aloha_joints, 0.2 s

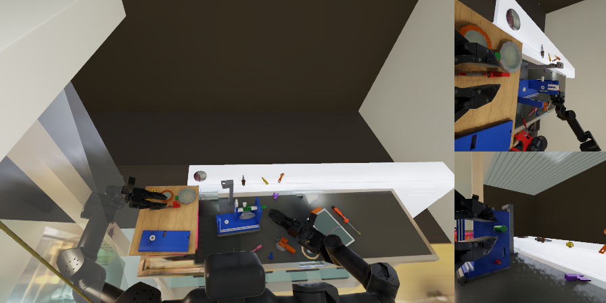R joints -25 -73 55 -90 -140 29 40, 471 -241 116, 62 78 0, 0 0 -100, 28. L joints -57 62 -54 -65 47 -2 -83, 511 301 180, 10 -88 -46, -99 -12 2, 33. Camera -85 24 1179, 68 -4 -73, -3 -100 2
[-0.998, 1.082, -0.934, -1.135, 0.819, -0.029, -1.453, 0.32, -0.434, -1.276, 0.951, -1.564, -2.445, 0.498, 0.695, 0.27]

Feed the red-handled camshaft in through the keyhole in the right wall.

[-1.005, 1.081, -0.934, -1.134, 0.819, -0.024, -1.455, 0.32, -0.434, -1.276, 0.951, -1.564, -2.445, 0.498, 0.695, 0.28]
